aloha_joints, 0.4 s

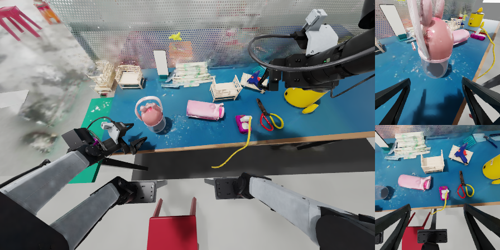R joints -12 77 99 -83 -6 -10, 280 -272 324, 49 0 -87, -1 -100 0, 98. L joints 35 71 18 -14 66 62, 240 210 89, 65 -65 -38, -69 -72 5, 97. Camera 52 -4 554, 42 -3 -91, -4 -100 1
[0.613, 1.241, 0.319, -0.249, 1.144, 1.089, 0.99, -0.208, 1.342, 1.725, -1.446, -0.102, -0.179, 1.00]

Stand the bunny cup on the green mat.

[0.624, 1.245, 0.308, -0.200, 1.179, 1.095, 1.00, -0.208, 1.342, 1.725, -1.446, -0.102, -0.179, 1.00]
